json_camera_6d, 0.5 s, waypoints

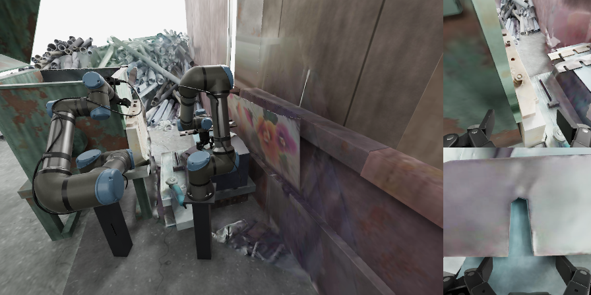R -112 29 1497, 10 87 48, 75 -38 54, 88. L -583 -239 1135, -12 13 98, 99 6 11, 87. Camera 742, 0 -88 -48
{"right": {"position": [-0.112, 0.029, 1.497], "rotation": [-0.654, -0.309, 0.691, 0.750, -0.382, 0.539], "gripper": 0.088}, "left": {"position": [-0.583, -0.239, 1.135], "rotation": [0.040, -0.990, 0.136, 0.992, 0.056, 0.113], "gripper": 0.087}}

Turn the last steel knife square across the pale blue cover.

{"right": {"position": [-0.139, 0.019, 1.515], "rotation": [-0.580, -0.350, 0.735, 0.809, -0.349, 0.472], "gripper": 0.087}, "left": {"position": [-0.583, -0.239, 1.135], "rotation": [0.040, -0.990, 0.136, 0.992, 0.056, 0.113], "gripper": 0.087}}
